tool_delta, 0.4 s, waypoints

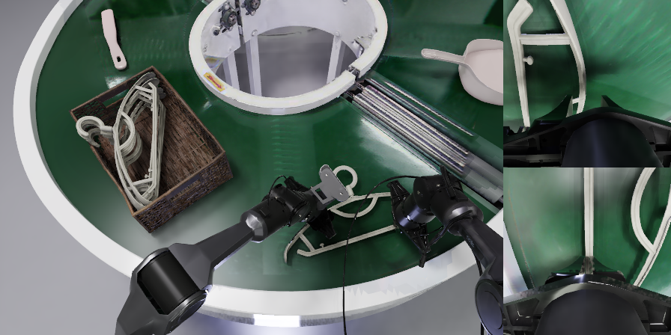R 286 847 298, -2 100 8, -28 -9 96, 5. L 104 823 331, 41 82 39, -54 -12 83, 34. Camera 879, -6 87 48, 100 7 0

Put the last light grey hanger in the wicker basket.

R500500503500500499501 L505497514500500500500
